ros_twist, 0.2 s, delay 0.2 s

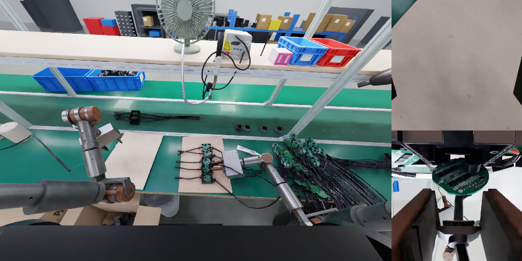R 479 -127 60, -2 95 -31, -100 -3 -1, 24. L 571 447 125, 26 0 -97, 59 -79 16, 72. Base. Head 0 49. Camera 150 0 720, 67 -3 -74, 0 -100 4

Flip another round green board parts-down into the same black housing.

right_twist: {linear: {x: 0.000, y: 0.000, z: 0.000}, angular: {x: 0.00, y: 0.00, z: 0.00}}
right_gripper: {position: 0.018}
left_twist: {linear: {x: 0.000, y: 0.000, z: 0.000}, angular: {x: 0.00, y: 0.00, z: 0.00}}
left_gripper: {position: 0.072}
cmd_vel: {linear: {x: 0.000, y: 0.000}, angular: {z: 0.00}}
head: {pan: 0.00, tilt: 0.00}
